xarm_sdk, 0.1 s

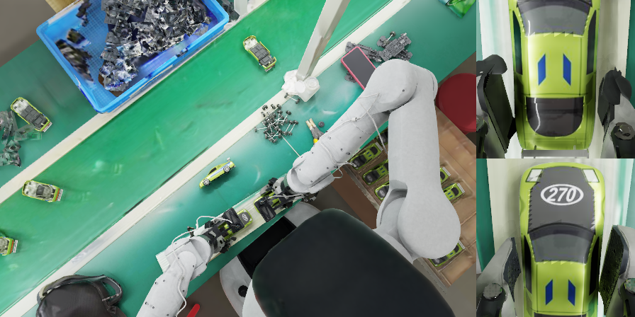R 210 -98 27, 4 50 -87, 100 -10 -1, 58. L 227 78 25, -5 -50 -86, -100 9 1, 58. Camera 244 13 1168, 12 -10 -99, -64 -77 0
right.set_servo_cartesian([210.0, -97.7, 26.5, -179.6, -29.9, 84.3])
right.set_gripper_position(410)
left.set_servo_cartesian([226.7, 77.6, 25.3, 179.5, -30.2, -95.0])
left.set_gripper_position(412)

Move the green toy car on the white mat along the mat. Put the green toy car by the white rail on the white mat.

right.set_servo_cartesian([210.3, -97.8, 26.6, -179.6, -29.9, 84.3])
right.set_gripper_position(685)
left.set_servo_cartesian([226.6, 77.4, 25.4, 179.5, -30.3, -95.1])
left.set_gripper_position(636)
